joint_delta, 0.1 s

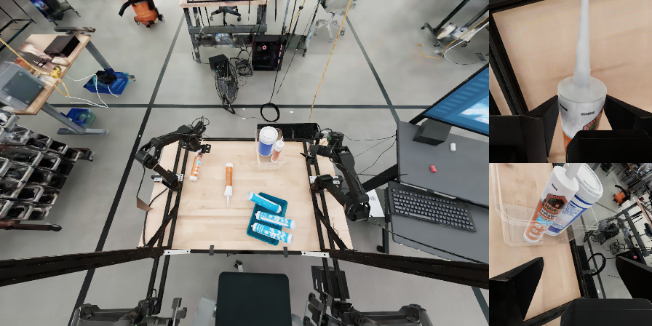R joints -77 35 40 -43 -28 -66, 193 -335 218, 57 61 -55, 78 -20 59, 79. L joints 59 91 58 -55 -2 -21, 230 316 73, 5 -1 -100, -19 -98 0, 48. Camera -296 -1 1031, 42 1 -91, 1 -100 -1

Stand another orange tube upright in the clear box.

R503494501499502503501 L427292435515413437456
